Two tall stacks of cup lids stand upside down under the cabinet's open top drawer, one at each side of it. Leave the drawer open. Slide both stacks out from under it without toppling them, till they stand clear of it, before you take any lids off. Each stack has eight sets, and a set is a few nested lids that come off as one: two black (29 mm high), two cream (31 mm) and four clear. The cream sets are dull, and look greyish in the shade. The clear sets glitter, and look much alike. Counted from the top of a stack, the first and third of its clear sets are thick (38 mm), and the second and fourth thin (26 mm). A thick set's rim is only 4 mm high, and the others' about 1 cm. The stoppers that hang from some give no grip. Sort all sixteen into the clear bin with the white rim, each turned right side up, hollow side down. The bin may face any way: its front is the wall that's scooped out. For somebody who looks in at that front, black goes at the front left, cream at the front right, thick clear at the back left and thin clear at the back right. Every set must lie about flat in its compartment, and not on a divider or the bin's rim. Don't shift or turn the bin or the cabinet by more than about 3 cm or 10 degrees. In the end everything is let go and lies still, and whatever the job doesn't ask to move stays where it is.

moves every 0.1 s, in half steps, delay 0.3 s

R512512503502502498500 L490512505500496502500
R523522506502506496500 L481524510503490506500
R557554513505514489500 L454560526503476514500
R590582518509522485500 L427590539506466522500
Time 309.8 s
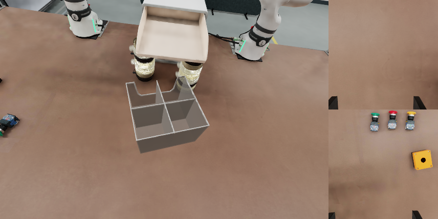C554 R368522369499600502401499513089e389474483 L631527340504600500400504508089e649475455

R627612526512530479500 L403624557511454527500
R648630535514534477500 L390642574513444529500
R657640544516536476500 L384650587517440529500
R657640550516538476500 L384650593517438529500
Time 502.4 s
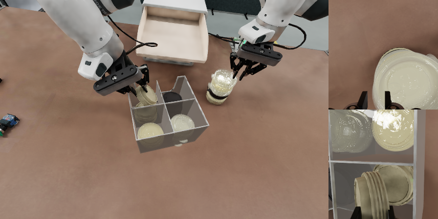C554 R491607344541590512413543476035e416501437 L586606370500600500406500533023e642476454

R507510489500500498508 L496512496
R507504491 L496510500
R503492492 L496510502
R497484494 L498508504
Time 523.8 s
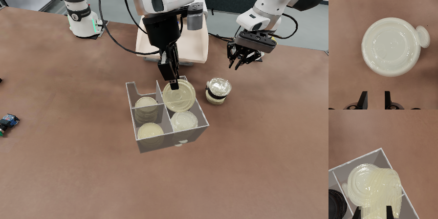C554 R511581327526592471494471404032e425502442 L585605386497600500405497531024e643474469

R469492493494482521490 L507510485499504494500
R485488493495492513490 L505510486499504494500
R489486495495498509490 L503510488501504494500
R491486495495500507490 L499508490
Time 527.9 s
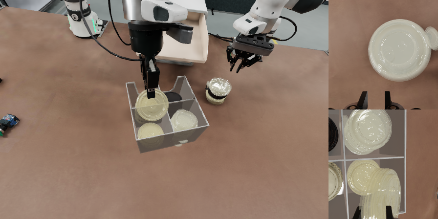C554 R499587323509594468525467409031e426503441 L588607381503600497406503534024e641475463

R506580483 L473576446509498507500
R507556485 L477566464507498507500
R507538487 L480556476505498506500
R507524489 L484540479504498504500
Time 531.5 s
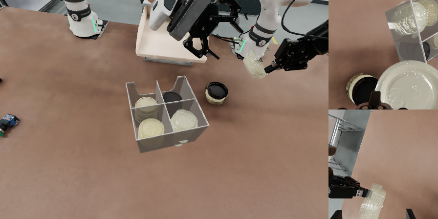C554 R555553346588546489453587482076e422502440 L593575348439579505421439507001e648475454

R590512500517502484500 L469460493498502520499
R590516500509500489500 L472462501497504516499
R586520498503500494500 L474460502495504514499
R568518496 L474460504495502514499
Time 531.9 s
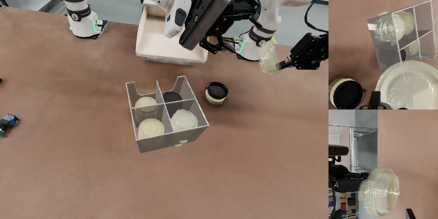C554 R565552347593537493463593501076e426508437 L593571344430572506428430502001e650476451

R552512495 L476460502495502514499
R534504497 L482466504495502513499
R522500498 L488476505497502506499
R514498503 L497484506
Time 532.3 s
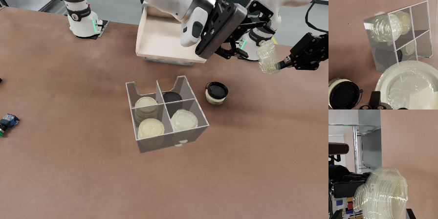C554 R574555347593535494465594503076e433516435 L591569344428569506431428503001e650476450

R513500505 L501490506
R513502509 L503494506
R513502509 L503498506
R513504509 L503500506
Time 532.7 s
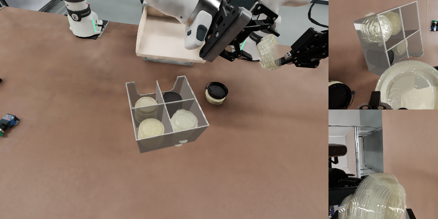C554 R576555345594534493466594503076e435519435 L589566344426567506433426505001e650476451

R509502507 L503504506
R504502504 L501506506
L501506506
R498500496 L500504504
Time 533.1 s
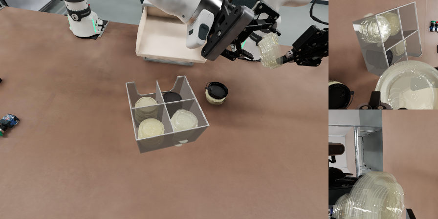C554 R577555347594535493465594503076e435519435 L590565344426567506433426505001e650476451

R498498496
R498498498
hold
hold
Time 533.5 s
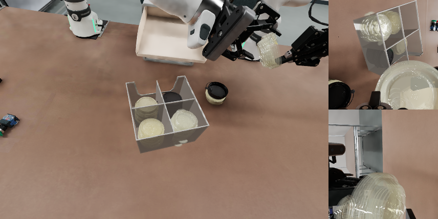C554 R577555347593535493465594503076e436520435 L590566345426567506433426505001e650475452

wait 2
R498498504
R498496504
R499494506
R497494508
R499494508500500500460
R499494508500500500460
R499494508500500500460
R497494508500500500460
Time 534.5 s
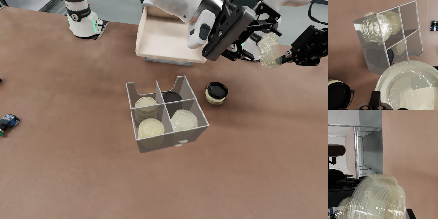C554 R577555346593535493465594503076e436520435 L590566345426567506433426505001e650475452

R497494508502500500460
R497494508502500500460
R497494508502500500460 L498500500500500502523
R497494508 L498500500500500502523
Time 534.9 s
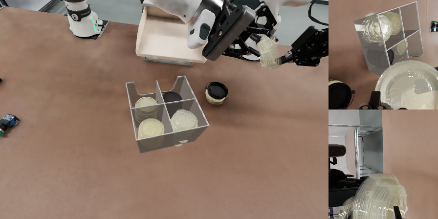C554 R577555346594535493465594503048e436520435 L590566344426567506433426505001e650475452

R497494508 L500498500500500502522
R499496506 L502496502500500500509
R496498502498500500490 L518480500
R494500501494500501490 L536466501
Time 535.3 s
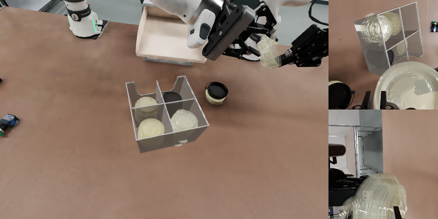C554 R577554347593535493465594503048e436519436 L590566344426567505433426504024e650475452

R481512492475498510490 L545472510497502494500
R466526485456496520490 L550482521497504486500
R442546477427488539490 L531536551493510467500
R421560471405482555490 L512586581489514451500
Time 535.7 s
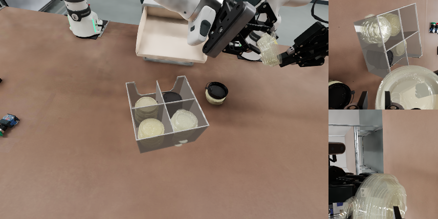C554 R577553348593535492465594501048e435517436 L592563344425567504434425504024e650475454

R405568467392474568490 L490632607486516437500
R399570467385468579490 L475658625483518429500
R397570469387460587490 L472666633483520425500
R397570469392454592490 L478664633483522423500
